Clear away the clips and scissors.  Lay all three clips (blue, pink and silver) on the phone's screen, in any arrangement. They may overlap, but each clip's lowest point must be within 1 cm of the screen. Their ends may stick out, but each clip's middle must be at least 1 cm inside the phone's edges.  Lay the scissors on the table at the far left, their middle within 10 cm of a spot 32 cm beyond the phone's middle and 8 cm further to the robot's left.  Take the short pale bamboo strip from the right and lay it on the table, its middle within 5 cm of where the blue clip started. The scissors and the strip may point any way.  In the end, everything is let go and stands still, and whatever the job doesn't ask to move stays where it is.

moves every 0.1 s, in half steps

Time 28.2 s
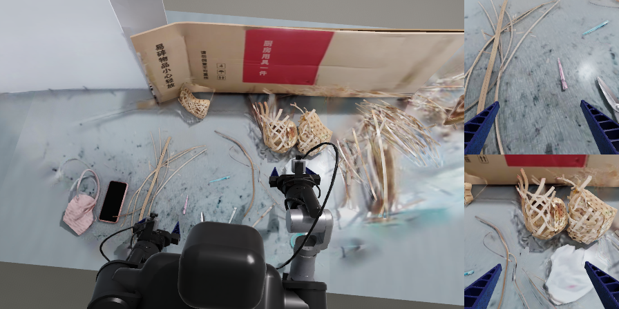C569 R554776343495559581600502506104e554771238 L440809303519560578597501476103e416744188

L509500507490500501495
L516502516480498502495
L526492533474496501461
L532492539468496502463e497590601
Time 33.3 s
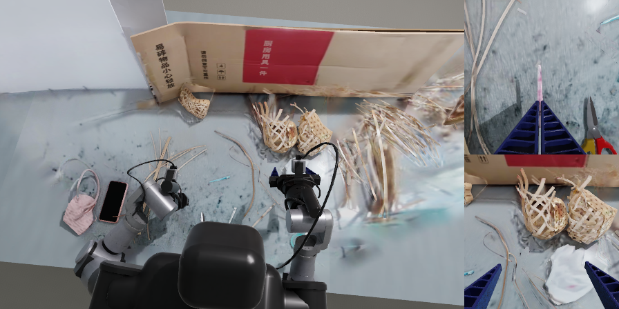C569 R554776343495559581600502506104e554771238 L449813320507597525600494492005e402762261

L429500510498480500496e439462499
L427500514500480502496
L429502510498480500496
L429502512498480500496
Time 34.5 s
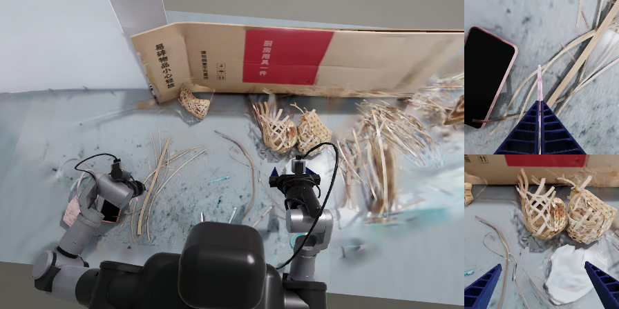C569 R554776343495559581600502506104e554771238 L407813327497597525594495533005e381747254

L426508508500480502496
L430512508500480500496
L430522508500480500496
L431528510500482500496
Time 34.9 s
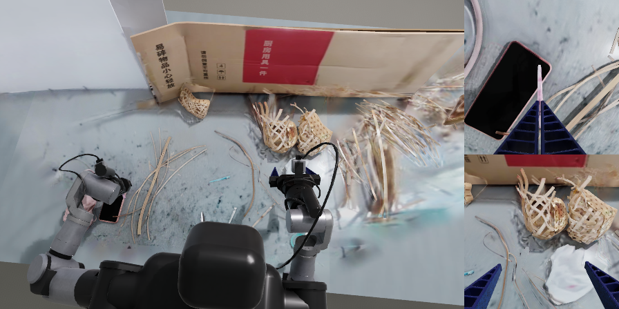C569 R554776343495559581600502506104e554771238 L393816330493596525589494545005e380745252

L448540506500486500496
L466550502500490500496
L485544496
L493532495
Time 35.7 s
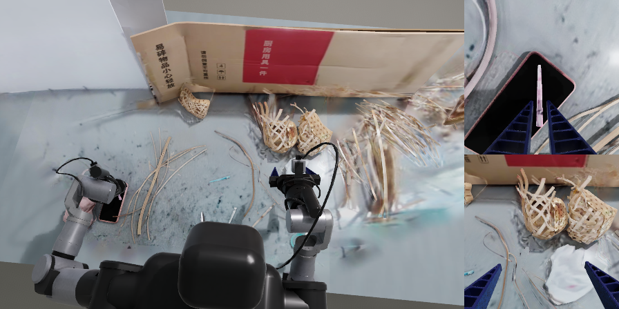C569 R554776343495559581600502506104e554771238 L387825330492596525586495551019e381747252

L502470498498502500500
L506440501496506500500
L515412510490516501506
L525402511484522500506
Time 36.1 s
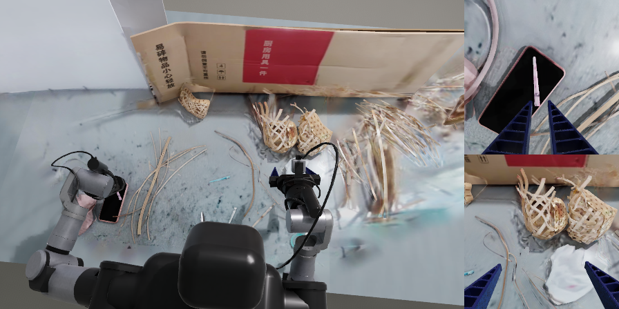C569 R554776343495559581600502506104e554771238 L390812330494598519590497544023e379742257

L532404519484528500500
L534416514482530500500
L519454508490516499500e494460541
L503486506e491476513
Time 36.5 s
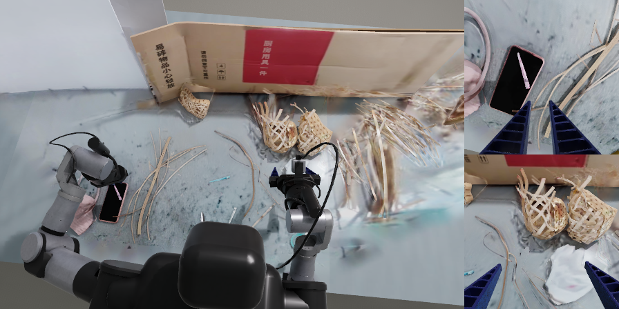C569 R554776343495559581600502506104e554771238 L395798333497599511595500530025e378735267

L496504496
L500502496
L498502498
hold
L508506499498502500500e504504504
L536522498496504498500e513514513
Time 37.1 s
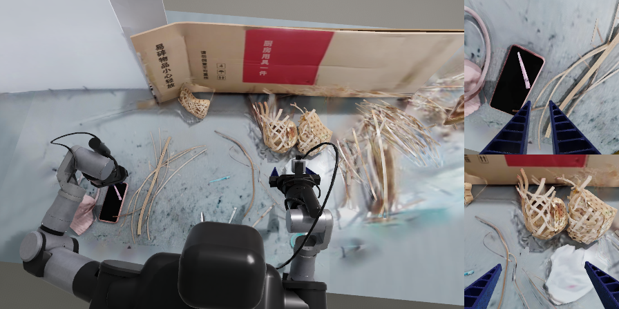C569 R554776343495559581600502506104e554771238 L397799333497599510596500530025e379735268

L574540498496508496500e528530521
L610554496493512495500e544542531
L648558494495518494500e559548542
L676558489496524496500e574548548
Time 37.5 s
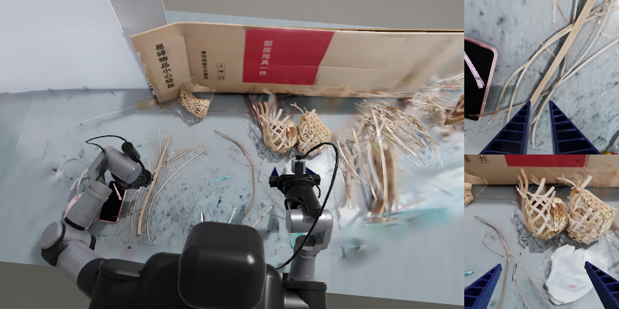C569 R554776343495559581600502506104e554771238 L416809332500600507597499523025e386742273

L699550480498532496500e587546555
L708536473504536498500e597538556
L711522463508538499500e604530551
L706508451512542499500e610522548
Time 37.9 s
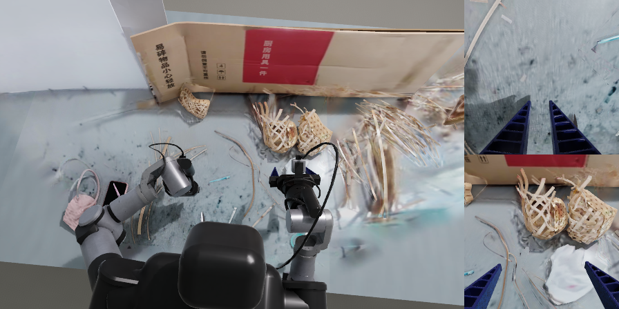C569 R554776343495559581600502506104e554771238 L463817326503599510600497497025e408750285

L691498443514542498500e609512542
L668492439516540500500e602504533
L642488440518538500500e593496526
L611488446516532500500e576494518
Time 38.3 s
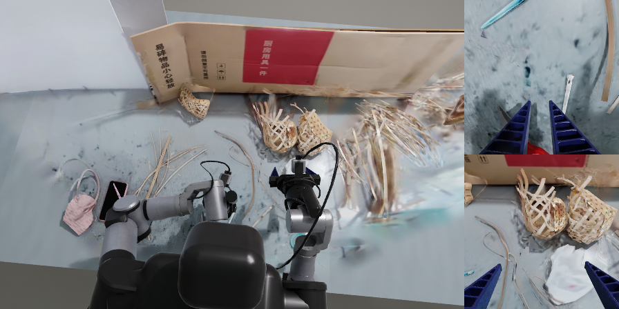C569 R554776343495559581600502506104e554771238 L496816314508598520595499470025e427751292

L578492457514524500500e555494510
L545494473508514499500e533496506
L517498488502506500500e512498503
L504498500
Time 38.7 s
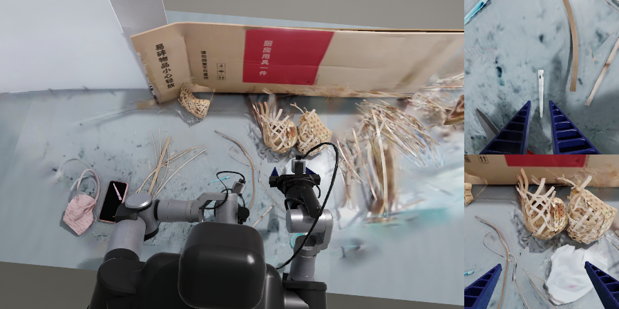C569 R554776343495559581600502506104e554771238 L504815309510597524593500462025e434750293

hold
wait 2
L502524498
L502546496
L495560494
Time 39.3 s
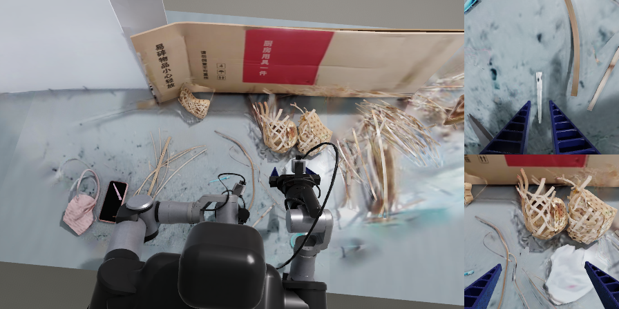C569 R554776343495559581600502506104e554771238 L504820309510597524592500462025e434751292

L496560496e500504496
L498546496e500498502
L496530502
L498516502502498500493
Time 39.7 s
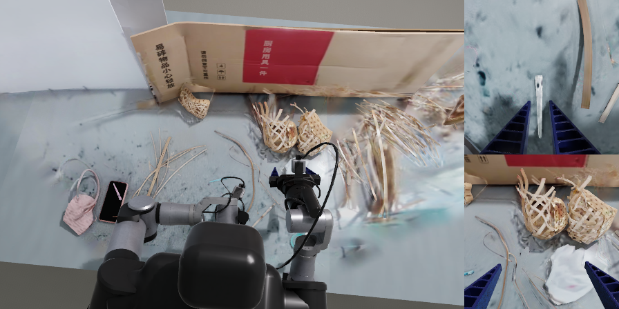C569 R554776343495559581600502506104e554771238 L504828309510597524593500462024e434752291

L498508500500498500493
L500504496500500500478
L500502498500500500481
L502500498500500500493
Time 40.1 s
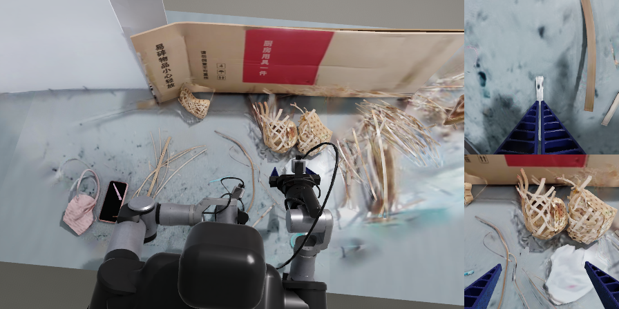C569 R554776343495559581600502506104e554771238 L504829309510597524593500462005e434752291

hold
hold
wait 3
L500484500
L500470500
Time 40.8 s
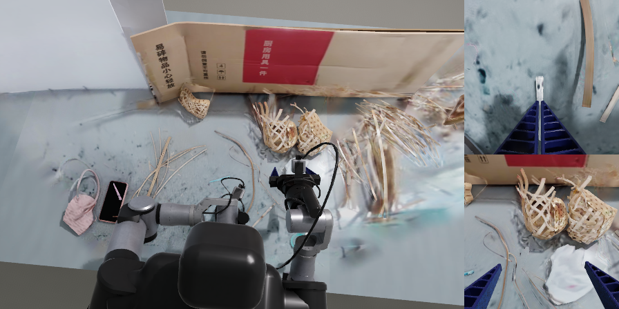C569 R554776343495559581600502506104e554771238 L504827308509597524593500462005e434752292

L502444504
L500426502e498462532
L502450504e499468526
L503482508
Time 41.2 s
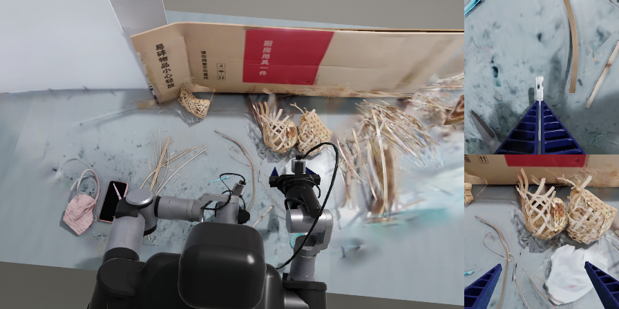C569 R554776343495559581600502506104e554771238 L504817309510597524593500463005e434747296

hold
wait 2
L482484502500496500496
L464470502500492500496
L446476504500488500496
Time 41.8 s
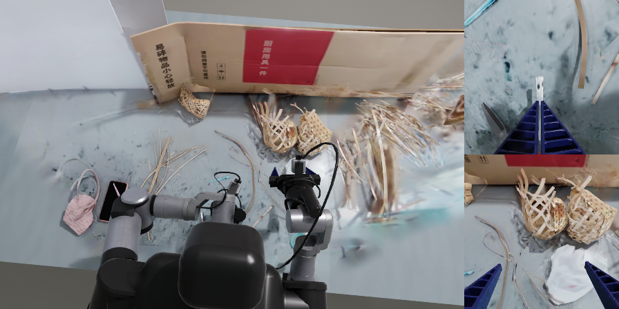C569 R554776343495559581600502506104e554771238 L499814309508597524594500466005e430746297

L436490501498488498496e439478509
L428498500498486500496e432474507
L430498504500486500496
L432500499498486500496
